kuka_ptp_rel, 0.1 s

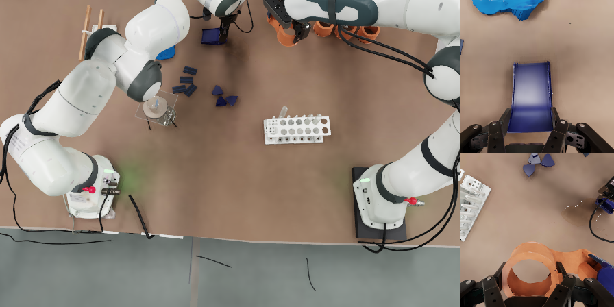R joints 24 15 12 -109 -2 122 -89, 493 -171 220, -3 1 -100, 82 58 -2, 78. L joints -45 67 10 -49 0 108 -125, 610 71 44, 1 20 -98, 100 -7 0, 63. Camera -185 8 1154, 25 1 -97, 3 -100 -1

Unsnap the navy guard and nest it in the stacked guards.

R: PTP_REL {A1 0.13, A2 -0.03, A3 -0.02, A4 -0.05, A5 -0.12, A6 0.07, A7 0.02}
R: GRIP(38.3)
L: PTP_REL {A1 -0.03, A2 -0.06, A3 0.01, A4 -0.14, A5 0.00, A6 0.08, A7 -0.02}
L: GRIP(23.1)
